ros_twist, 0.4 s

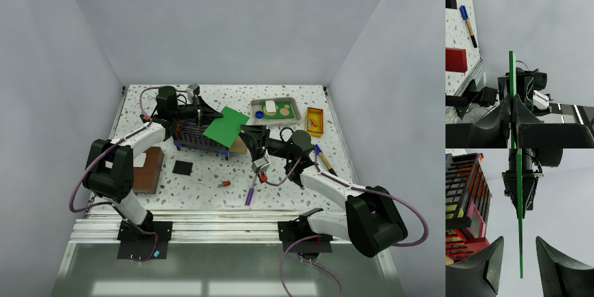R 291 -58 261, 24 97 6, 8 -8 99, 39. L 356 20 262, 20 -97 -9, 7 -8 99, 4. Camera -113 11 860, 49 0 -87, 0 -100 0

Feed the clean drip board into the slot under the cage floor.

right_twist: {linear: {x: 0.005, y: 0.021, z: 0.002}, angular: {x: 0.00, y: 0.00, z: 0.00}}
right_gripper: {position: 0.040}
left_twist: {linear: {x: 0.000, y: 0.000, z: 0.000}, angular: {x: 0.00, y: 0.00, z: 0.00}}
left_gripper: {position: 0.000}
